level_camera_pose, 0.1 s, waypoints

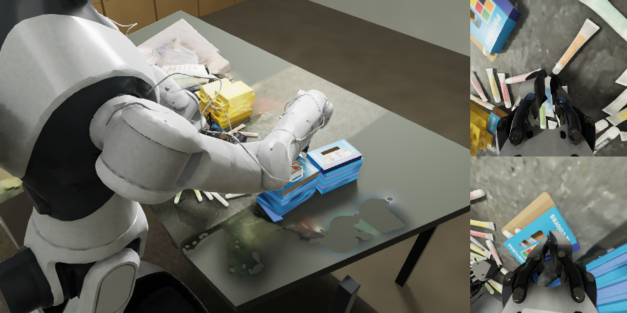R 175 816 927, -9 92 38, 92 23 -33, 0. L -28 831 875, 51 86 -3, -48 26 -84, 6. Camera 844, 0 67 74, 100 0 0
R544704482491592538592523467000 L493708469551586497452526416006

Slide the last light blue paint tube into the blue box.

R544704482492592538592522467000 L494705469551586497452526416004
